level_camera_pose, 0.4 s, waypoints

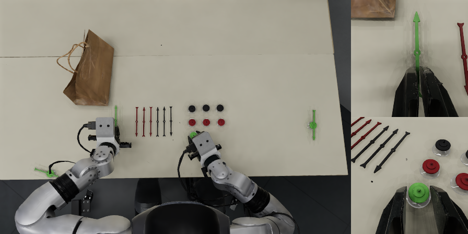R 55 840 91, -41 58 71, 86 0 50, 23. L -188 835 115, 0 77 64, 100 -1 1, 3. Camera 860, 0 98 18, 100 0 0
R514710273459558571586500550023 L453709279500577564600499501003

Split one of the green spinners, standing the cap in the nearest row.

R513712272458558569586501551000 L452711278499577563600500501000
